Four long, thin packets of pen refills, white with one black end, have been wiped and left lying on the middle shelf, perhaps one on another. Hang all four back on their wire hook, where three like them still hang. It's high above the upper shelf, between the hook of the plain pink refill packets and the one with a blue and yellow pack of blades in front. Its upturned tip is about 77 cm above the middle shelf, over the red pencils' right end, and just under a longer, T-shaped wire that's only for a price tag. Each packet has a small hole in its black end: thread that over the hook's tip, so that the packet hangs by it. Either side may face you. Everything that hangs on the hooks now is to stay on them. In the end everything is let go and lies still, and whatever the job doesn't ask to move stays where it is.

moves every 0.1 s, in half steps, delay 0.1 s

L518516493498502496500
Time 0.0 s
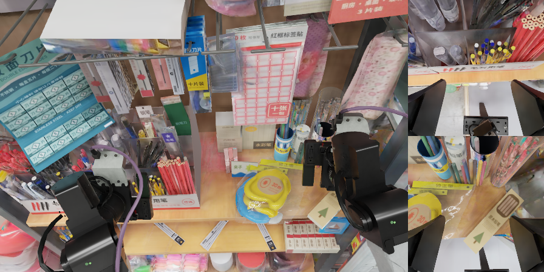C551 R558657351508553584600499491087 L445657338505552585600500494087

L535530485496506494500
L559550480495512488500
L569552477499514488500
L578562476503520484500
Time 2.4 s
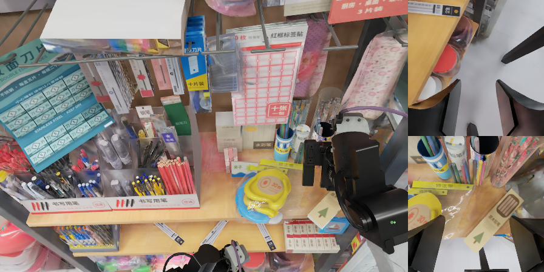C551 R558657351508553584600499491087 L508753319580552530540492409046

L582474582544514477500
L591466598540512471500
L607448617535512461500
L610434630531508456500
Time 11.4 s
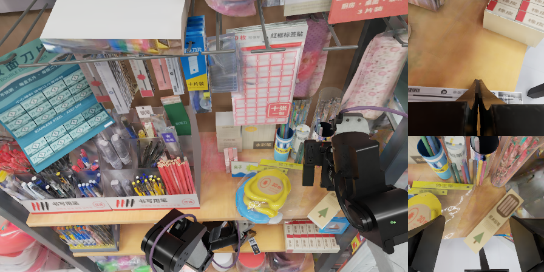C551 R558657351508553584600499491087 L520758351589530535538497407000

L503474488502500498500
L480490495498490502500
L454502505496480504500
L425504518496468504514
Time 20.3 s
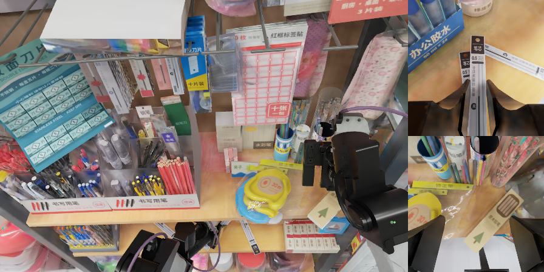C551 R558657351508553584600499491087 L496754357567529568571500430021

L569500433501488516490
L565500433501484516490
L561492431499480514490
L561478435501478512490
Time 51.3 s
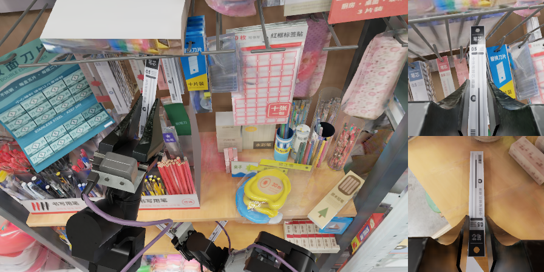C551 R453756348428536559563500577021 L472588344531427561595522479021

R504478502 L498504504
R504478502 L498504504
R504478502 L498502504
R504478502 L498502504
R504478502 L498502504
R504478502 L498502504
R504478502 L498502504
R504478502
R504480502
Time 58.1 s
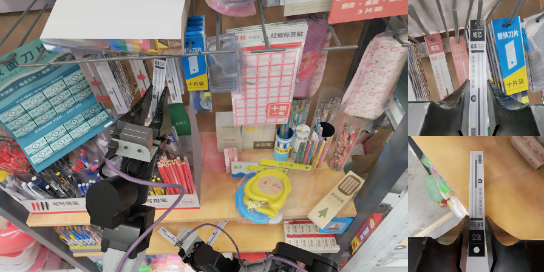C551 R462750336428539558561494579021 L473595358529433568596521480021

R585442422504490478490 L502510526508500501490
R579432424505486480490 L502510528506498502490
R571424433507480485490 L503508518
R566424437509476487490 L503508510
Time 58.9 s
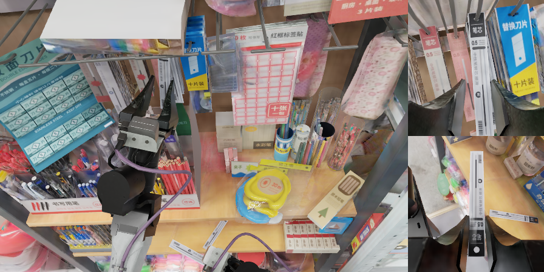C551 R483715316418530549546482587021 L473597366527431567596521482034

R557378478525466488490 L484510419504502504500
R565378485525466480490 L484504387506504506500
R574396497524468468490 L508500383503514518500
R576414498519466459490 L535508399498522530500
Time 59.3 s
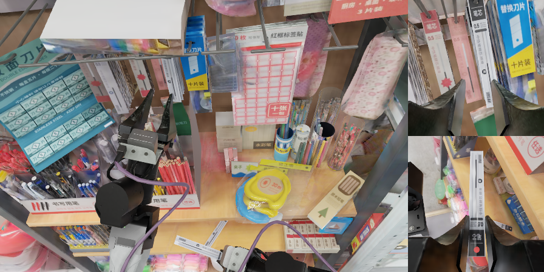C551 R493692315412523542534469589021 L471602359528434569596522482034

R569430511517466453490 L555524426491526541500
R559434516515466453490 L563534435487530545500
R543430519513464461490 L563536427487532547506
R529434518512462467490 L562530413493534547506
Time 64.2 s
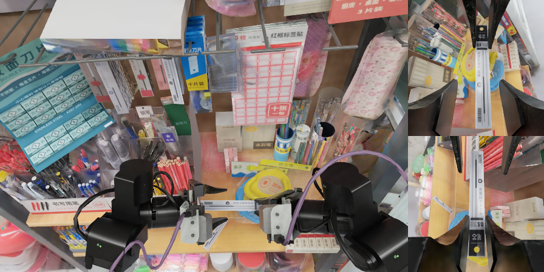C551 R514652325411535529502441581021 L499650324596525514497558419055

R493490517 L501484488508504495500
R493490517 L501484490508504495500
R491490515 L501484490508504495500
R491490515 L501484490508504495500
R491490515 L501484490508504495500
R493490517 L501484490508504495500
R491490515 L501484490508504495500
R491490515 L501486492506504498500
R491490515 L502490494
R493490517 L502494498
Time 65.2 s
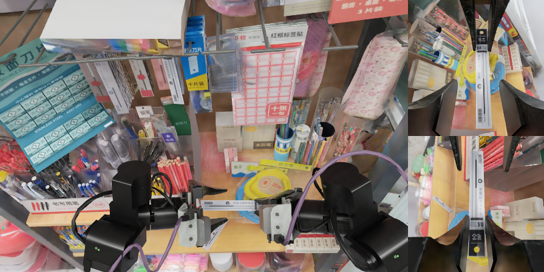C551 R514652325411535529503441581021 L499648323596523514497560420055

R493490517
R491490515
R491490515
R491490515 L508510503
R491490515 L513520511502500498500
R491490515 L520534521
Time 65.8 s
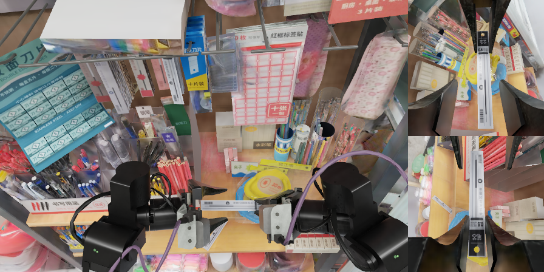C551 R514652325411535529503441581021 L499647323597522513497562422055

R491490515 L522542530498498498500
R491490517 L525538536
R491490515 L523536538500494498500
R493490517 L516526533500492500500
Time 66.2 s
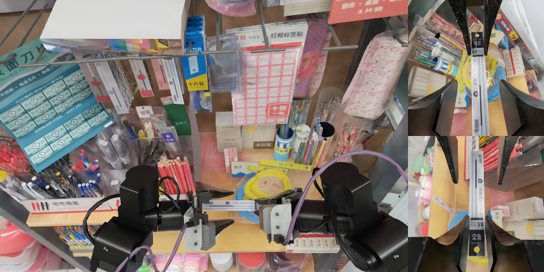C551 R514652325411535529503441581021 L502652324597520510495563423055

R493490517 L508516527498492500500
R491490517 L503510520498492500500
R491490515 L501512516496492502500
R491490515 L501516516494492502460
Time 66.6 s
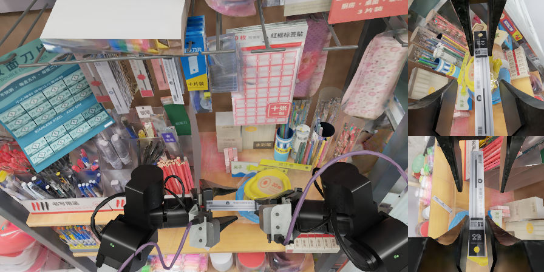C551 R514652325411535529503441581021 L504653326598519511496565424055

R491490515 L501518516492494503460
R491490515 L501518514492494503468
R491498509 L501516514494494502489
R491498509 L501516514494494502489
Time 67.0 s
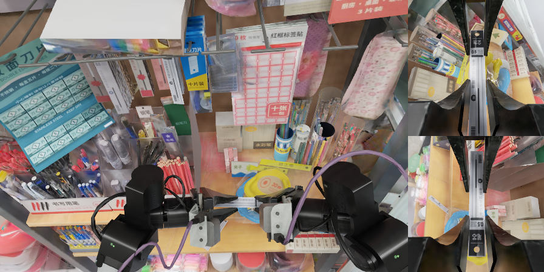C551 R514651326411534531504439579021 L504653326598519511496564423021

R490498507 L501516516494494502490
R491498509 L501516516494494502490
R492498507 L499516514494494502490
R492498507 L499516514494494502490
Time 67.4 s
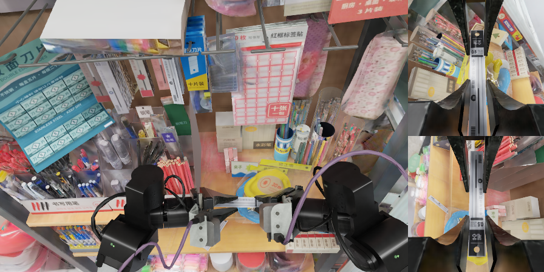C551 R514651326411534531504439579021 L504653326598519511497564423021

R492498507 L501516514494494502490
R490498507 L501516512494494502490
R490498507 L501516514494494502490
R492496505 L501518516494494504490
R494496502 L501518516494494504490
R494496502 L499518514494494504490
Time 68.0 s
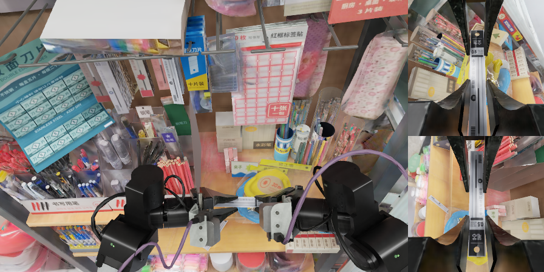C551 R514651326411534531504439579021 L504653326598519511497564423021

R494496502 L499516512496494502490
R492498505 L499516512496494502490
R492498505 L499516512496494502490
R494496502 L501518516494494504490
R494496500 L501520516494494504490
R494496500 L499518514494494504490
R494496500 L499516512494494504490
R494496502 L499516512494494504490
R494496502 L499516512496494502490
R496494500 L499516510496494502490
R496494500 L499516512496494504490
R496496500 L501518516494494504490
R496496500 L501518514494494504490
R496496500 L499516512494494504490
R494496502 L499516512496494502490
R494496502 L499516512496494502490
R496496500 L499516512496494504490
R496496500 L501520514494494504490
R496496500 L501518514494494504521
R496496500 L499518512494494504521
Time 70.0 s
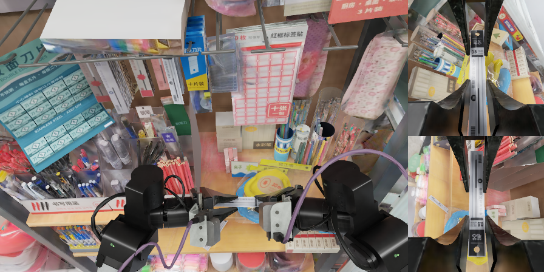C551 R514651326411535530504439579021 L504653326598518512497564423022

R496496500 L499518514494494504517
R496494500 L499516512494494504500
R498494500 L499516512496494502500
R500492498 L499516510496494502500
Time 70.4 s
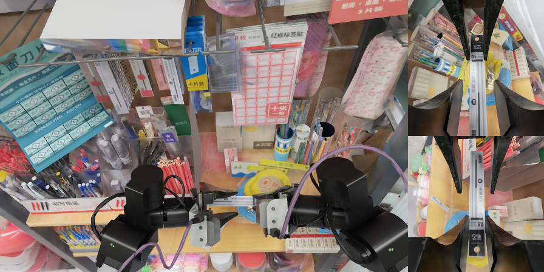C551 R513652328411536529503441580021 L504653326598518512497564423041

R500494498 L499516512496494504500
R500494498 L501522516494494504500
R500494498 L501526518494494504500
R500494498 L501526518494494504500
R500494498 L502528522494494504500
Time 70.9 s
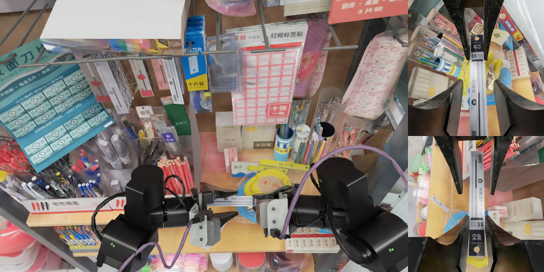C551 R513652327411535529503441580021 L504654327598518512497564423041

R500494498 L501524520494494504500
R500494498 L501522518496494502500
R500496498 L501520516496496502500
R500496498 L499520516494494504500
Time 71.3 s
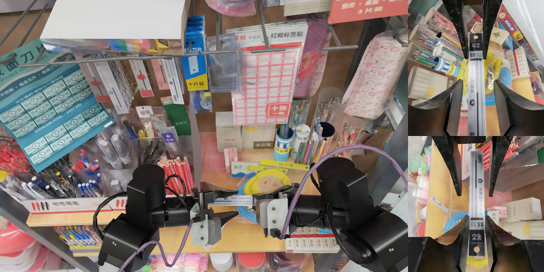C551 R513652328411535529503440580021 L505654327598519512497564423041

R502496498 L499518514494496504468
R502498496 L499516512496496502468
R502498496 L499516510496496502480
L499516508494496502489
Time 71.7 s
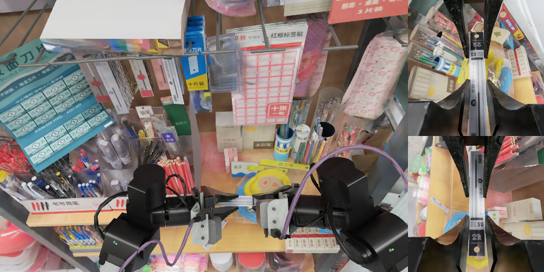C551 R512652327411535529503440580021 L505654328598519512497564424021

L501518510492496505489
L501520510494496504489
L499518510494496502490
L499516508494496502490
L501518510492496503490
L501520512492496505490
L501518510494496504490
L499518510494496502490
L499516508494496502490
L499518510494496502490
L501520510492496505490
L501520510492496505490
L501520510492496505490
L499518510494496502490
L499518508494496502490
L499518508494496504490
L499520510492496505490
L499520510492496505490
R500500500502500500540 L499518508492496505490
R500500500502500500540 L498518506494496504490
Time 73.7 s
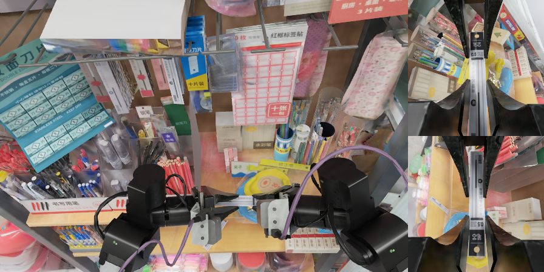C551 R513651327411534529503440580026 L505654328598518512497565424021

R500502502500500500532 L498518506494496504490
R496510506496500498505 L496518506494496504490
R493516511494500496500 L497518508494494504490
R493518511494500496500 L498518506494496504490
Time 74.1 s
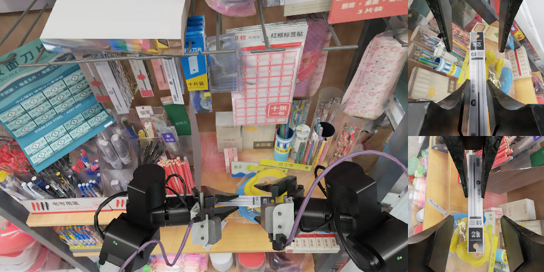C551 R513649326410532530504438578063 L505654328598518512497565424021

R493518511494500496500 L499518508492496505490
R495518510494500496500 L499520510492494505490
R514516501494500500500 L497518508494494502490
R533514490492500507500 L496518506494496504490
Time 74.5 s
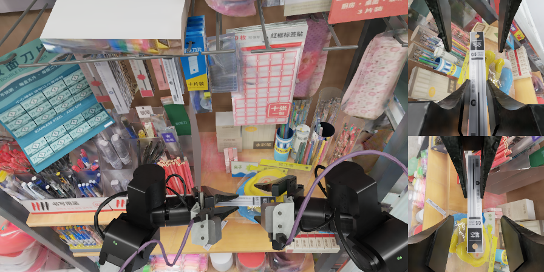C551 R513649326410531531505438578063 L505654328598518512497565424021

R555514480489500513500 L499520510492494505490
R560516472487498515500 L499518510492496505490
R554516464483496517500 L494512525496484504490
R543516461479492520500 L489508543498474504490
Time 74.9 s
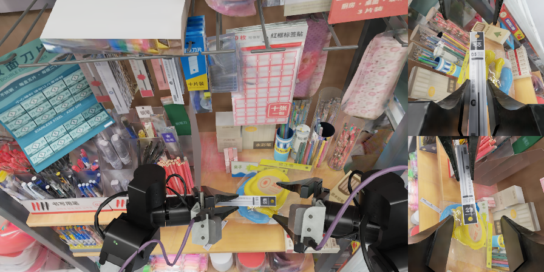C551 R525645324411522540518436575063 L505655328598518512497565424021

R534524467469506514500 L484490555502462500490
R528526476459518509500 L483470565504454496490
R523528482452526507500 L478438562505450486490
R530532494448536508500 L476410556506446475490
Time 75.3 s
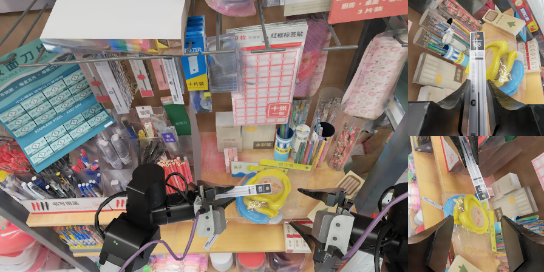C551 R532644320414520547528441575063 L503654334595519526508565425021

R539540515442544508493 L469384542511446463490
R544546529439548511493 L466376533511448455490
R547542539439550511491 L458392527510450451490
R550546547439552512495 L452402524512452449490
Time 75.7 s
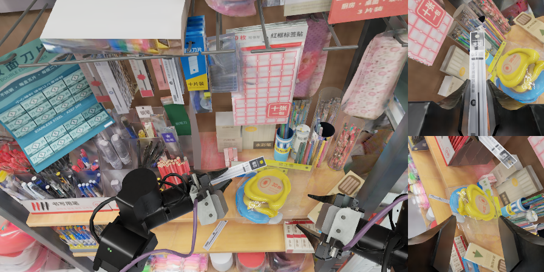C551 R536643319423524559544453577056 L501641338589506546531565431021

R550548549439552512492 L445412520514454449490
R549548545441554512495 L443426520512456447490
R549546539445554512493 L437424513512458447490
R549544535447552512500 L430420509512460445490
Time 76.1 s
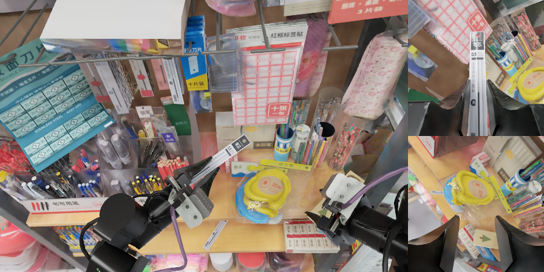C551 R542645324436532570564471571047 L494629337578482560557561444021

R549546535447552514495 L422412504516462445490
R547548535449552514500 L414408500520464444490
R545550533451548512500 L418410502524470444490
R540550527455544509500 L420414504524474446490
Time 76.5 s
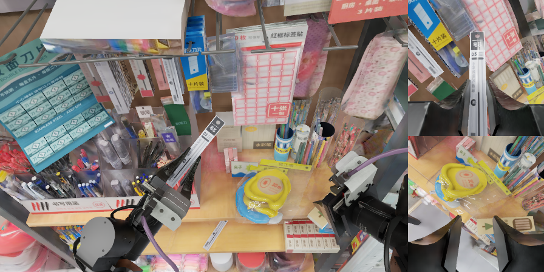C551 R548646328451540577580487558042 L485617336562460568577550459021

R536544523460538507500 L426412507526478448490
R529542518464532507500 L432406505528480450490
R521538513472522504500 L440400504527484452490
R515536509476514502500 L447400512523488456490
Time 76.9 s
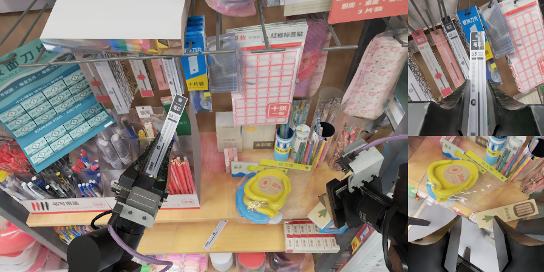C551 R552648331461546580589497545042 L475604336543440567590536475021

R507526510484506501500 L453408521515488461490
R501520510490500501500 L459418517511490465490
R501520510490500501500 L473448508508494473490
R501520514490500501500 L478472504505496480490
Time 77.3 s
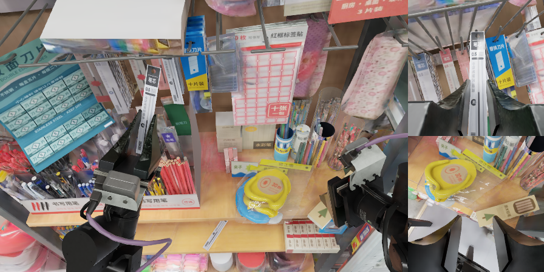C551 R552648331463547580591498542042 L470591339530429563595525483021

R501524518488500501500 L492498503497500492490
R501524518488500499500 L506512506494504500490
R501524518488500499500 L508512505494504500490
R501524518488500499500 L507512508494504500490
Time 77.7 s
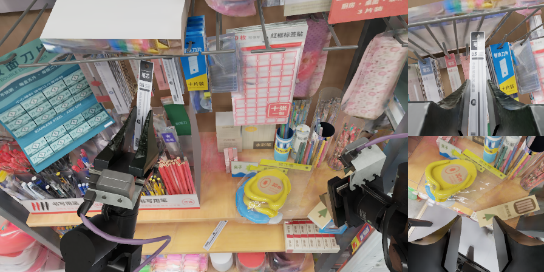C551 R552648331463547580591499543042 L469589339528427562596522484021

R505524520488500499500 L505512508494504500490
R505524520488500499500 L503512508494502500490
R505524520488500499500 L503512508494502498490
R503522516488500499500 L501512510492502499490
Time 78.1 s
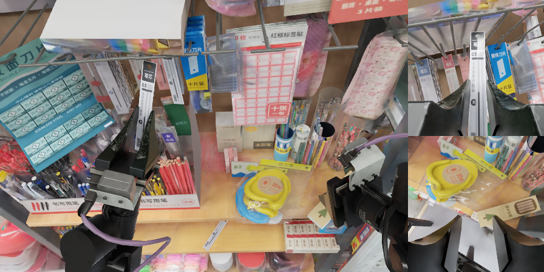C551 R552648331463547580590499543042 L470589339529427562596523482021

R503522516488500499500 L501512510492500499490
R503522516490500499500 L501512510492500499490
R505522514490500499500 L499512510492500497490
R505522516490500499500 L499512510492500497490
R505524520488500499500 L499512510492500499490
R503524518488500499500 L499512510494500498490
R503524518488500499500 L499512510492500499490
R503522516488500499500 L501512510492500499490
R505524518488500499500 L501512510492500497490
R505522518488500499500 L501500518496500498490
R505522516490500499500 L504486526498498500490
R503522514490500499500 L507482536
R503520514490500499500 L507484544
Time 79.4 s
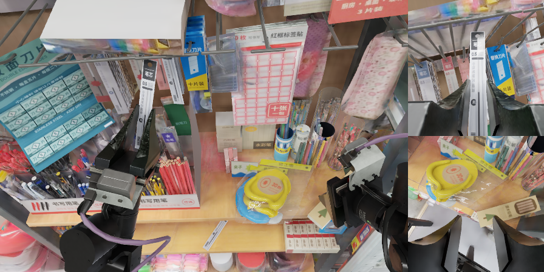C551 R552648331463547580590499543042 L470588339530427561595524482021

R503524518488500499500 L505496540
R505524520488500499500 L502500526
R505522518488500499500 L498500506
R505522518488500499500 L496498494
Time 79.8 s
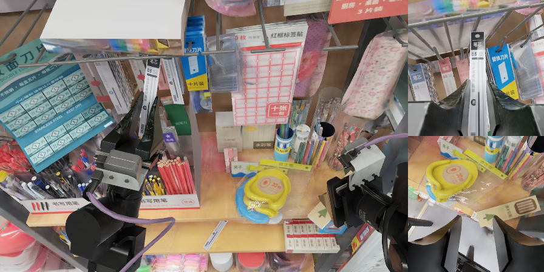C551 R552648331463547580590499543042 L472587344530428562595524482021

R503522514490500499500 L496498494
R503520512490500499500 L496498494
R503522514490500499500 L496498496
R505524518488500499500 L496500498
R505522518488500499500 L496500498
R505524518488500499500 L496500498
R503522516488500499500 L494500498
R503520514490500499500 L496500498
R503522516490500499500 L496500498
R505522514490500499500 L496500498
R505522518488500499500 L496500498
R505524520488500499500 L496500498
R503522516488500499500 L496500498
R503520514490500499500 L496500498
R503522516490500499500 L496500498
R505522516490500499500 L496500500
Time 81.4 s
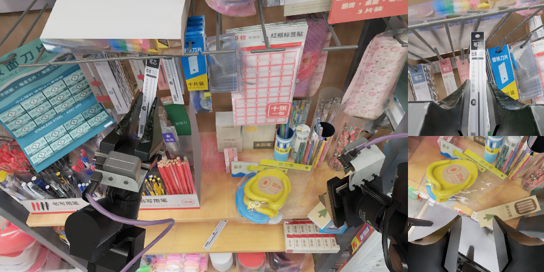C551 R552648331463547580590499543042 L472587344530428562595524482021

R505522518488500499500
R505524520488500499500 L496502502
R503522516488500499500
R503520514490500499500 L496502502
R503522514490500499500 L496502502
R505522514490500499500 L498502502
R505522518488500499500 L498502502
R505524520488500499500 L498502504
R503522516488500499500 L498502504
R503520514490500499500 L498502504
R503522516488500499500 L498502504
R505522516490500499500 L498502504
R505522516490500499500 L499506514496498500490
R505522514490500499500 L500512524494496502490
R503524518488500499500 L507520540492498503490
R503524518488500499500 L516530555488500503490
R503524518488500499500 L518534559486500505490
R505524518488500499500 L516534559486500505490
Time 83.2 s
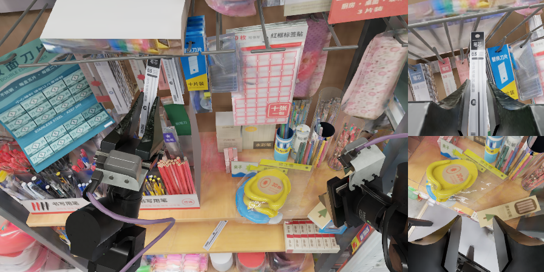C551 R552648331463547580590499543042 L472587345531428563595525482021

R505524518488500499500 L512532553488498503490
R503520512490500499500 L510532551488498503490
R503520512490500499500 L510532551488498503490
R503520512490500499500 L510530549488498503490
R505520512490500499500 L507522536492498503490
R505520512490500499500 L504514522494498502490
R503520512490500499500 L504516522
R503520512490500499500 L504516524494498502490
R503520512490500499500 L504516524494498502490
R505520512490500499500 L504516524494498502490
R505520512490500499500 L504516524494498502490
R503520512490500499500 L504516524494498502490
R503520512490500499500 L504516522
R503520512490500499500 L504514522
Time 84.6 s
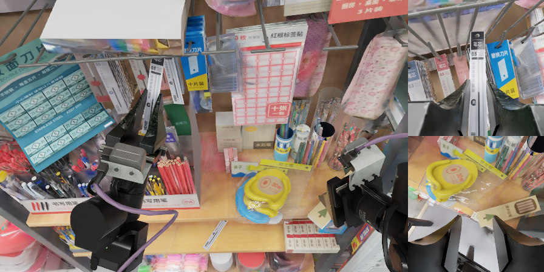C551 R552648331463547580590499543042 L473588347531429564595525481021

R505520512490500499500 L503514520
R505520512490500499500 L503510514
R505520512490500499500 L503510514
R503520512490500499500 L503510514
R503520512490500499500 L503510514
R503520512490500499500 L503510514
R505520512490500499500 L503510514
R505520512490500499500 L503510514
R503518510490500499500 L503510512
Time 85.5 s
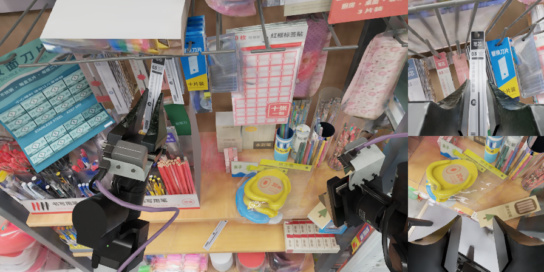C551 R552649331463547580590499543042 L473589348531430565595525482021

R503518508492500499500 L503506510
R502516506492500499500 L500504504
R502516504494500498500
R502514504494500498500
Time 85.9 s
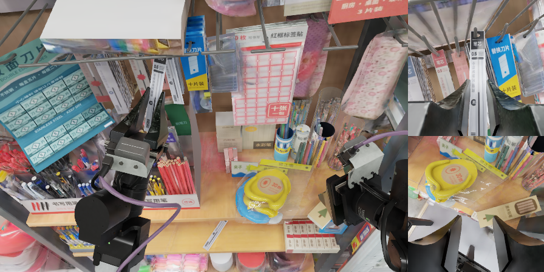C551 R552649332463548579590500543042 L473590350531431566595525482021

R504514506494500498500
R505514508494500498500
R502512506494500498500
R502512504494500498500
R502512506494500498500
R504512504
R504512504
R502512504
R502512504
R502512504494500498500
R504512506494500498500 L499510516498498500490
R504512504 L499520536494496502490
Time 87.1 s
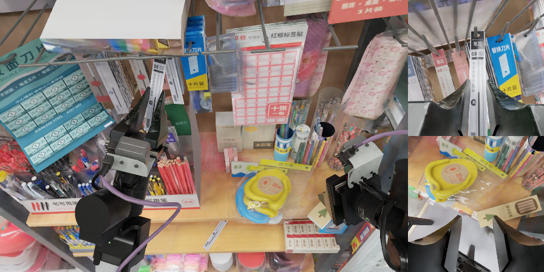C551 R552649332463548579590500543042 L473590350530431566595525482021

R502512504 L501524546504494500490
R502512502 L508524550516498495490
R502512504 L510524553525498492490
R502512504 L510522557527498492490
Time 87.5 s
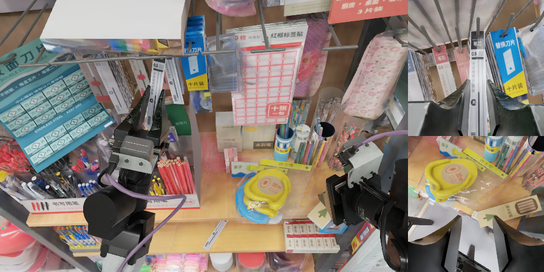C551 R552649332463548579590500543042 L472592354528427562596525486021

R502512504 L508518550518498495490
R502512504 L507514540508498497490
R502512502 L506512526500500500515
R502512502 L505512518498500502515
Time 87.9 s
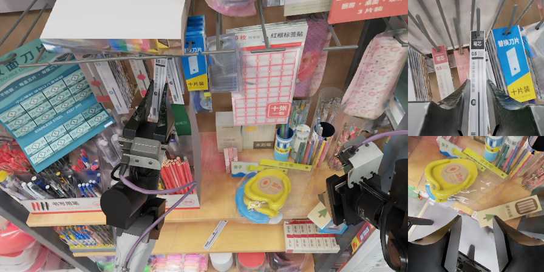C551 R552649332463548579590500543042 L473593359525420554597523489022

R502512504 L505510516496500502512
R502512504 L503506512
R502512504 L503502508
R502512502
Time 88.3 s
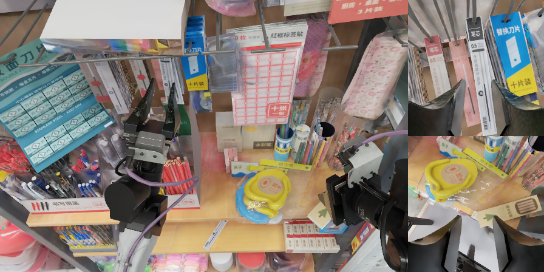C551 R552649332463548579590500543042 L474596363526422557597523489034

R502512502 L493502480502500500500
R502512504 L487508461504498500500
R502512504 L483524437498498500500
R502512504 L484530417494496498500
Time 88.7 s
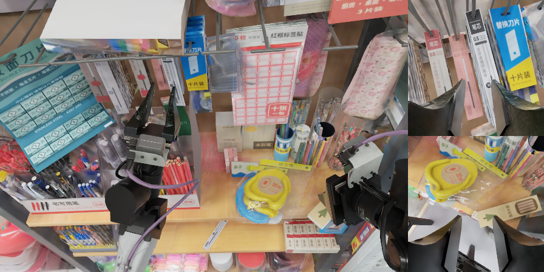C551 R552649332463548579590500543042 L473599361526423559596524489034

R502512502 L504556415482494501500
R502512502 L523586428470492504500
R502512504 L528614450461490511500
R502512504 L519624460457484517500
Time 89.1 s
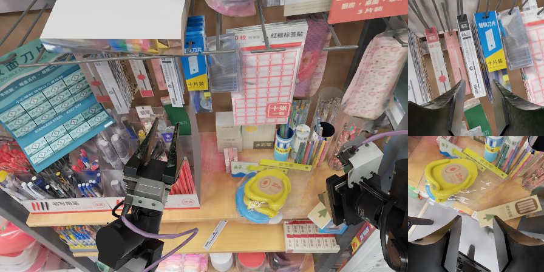C551 R552649332463548579590500543042 L476607344529427562596523482034

R502512504 L512634473454482525500
R502512502 L504634472456484529500
R502512502 L494632472458484533500
R502512504 L492634475460486533500
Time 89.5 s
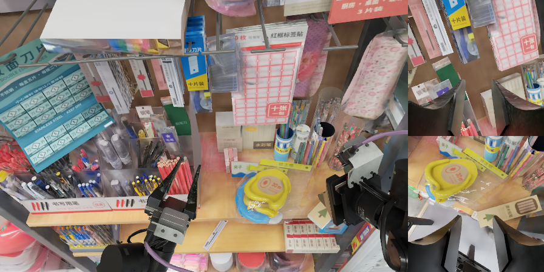C551 R552649332463548579590500543042 L484628335541446574591530472034

R502512504 L495638480464486535500
R502512504 L495640486467486537500
R502512502 L497638490470484532500
R502512502 L501636492474486528500
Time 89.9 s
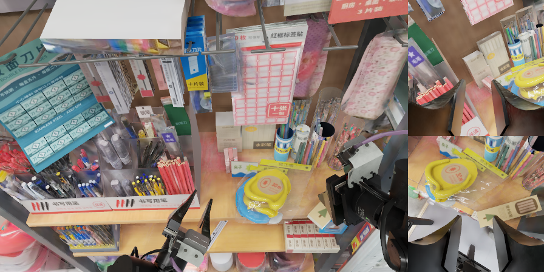C551 R552649332463548579590500543042 L488651330551469580583541463034

R502512504 L508636493478486522505
R502512504 L512630495479486516505
R502512504 L520626495481488509500
R502512504 L528624494482488505500
